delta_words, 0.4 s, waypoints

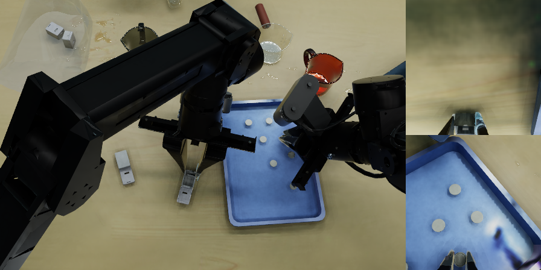R 163 693 298, -56 74 37, 56 1 83, 10. L 10 696 242, -10 90 -42, 98 1 -21, 18. Camera 711, 4 92 40, 100 -4 0

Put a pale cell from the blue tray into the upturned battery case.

R left 17 up 40 near 3 tipaway 1 tipleft 1 close 6 L up 22 away 3 tipaway 1 ccw 18 close 15
